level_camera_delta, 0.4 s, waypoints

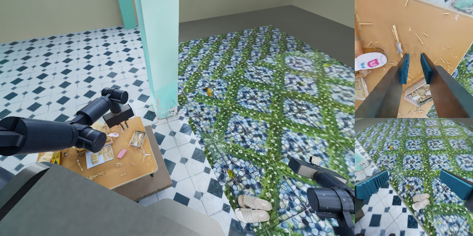R 586 692 289, 28 68 68, 92 1 -38, 92. L -335 827 572, 2 100 4, 81 -4 58, 20. Base. Head 22 52. Camera 860, 1 79 62, 100 -1 0

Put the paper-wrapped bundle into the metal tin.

R500500500500500500499 L463509493495484502499 B500500500 E499500
